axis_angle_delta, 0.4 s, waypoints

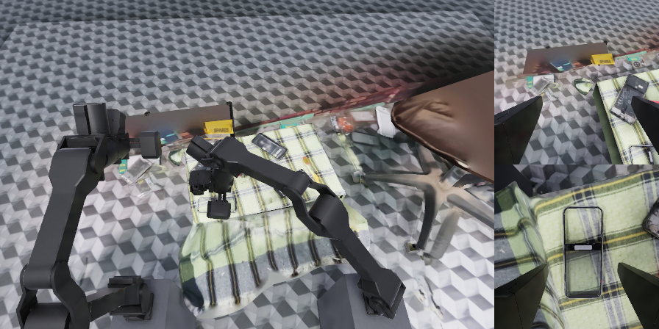R 283 109 59, 0 21 -98, 100 -2 0, 66. L 349 307 263, 74 -2 -67, -2 -100 0, 86. Camera -122 8 862, 54 1 -84, -2 -100 -3

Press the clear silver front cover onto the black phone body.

right position: 0.2 0.1 -4.5; rotation: 0.26 -0.26 0.93 0.7; gripper: 6.7
left position: 0.0 0.0 0.0; rotation: 0.08 -0.88 -0.46 0.1
